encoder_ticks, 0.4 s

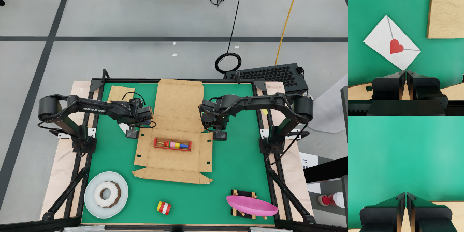R joints -17 97 59 -53 -1 -13, 80 -199 52, -2 -1 -100, -100 8 2, 0. L joints 13 91 50 -42 -20 19, 118 209 52, 35 -2 -94, 93 -9 35, 0. Camera -284 9 1012, 40 1 -91, 1 -100 -1
1853,3152,2720,1443,2038,1905,0,2200,3083,2616,1567,1820,2265,0

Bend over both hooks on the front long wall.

1885,3138,2706,1436,2015,1935,0,2166,3068,2612,1533,1842,2227,0
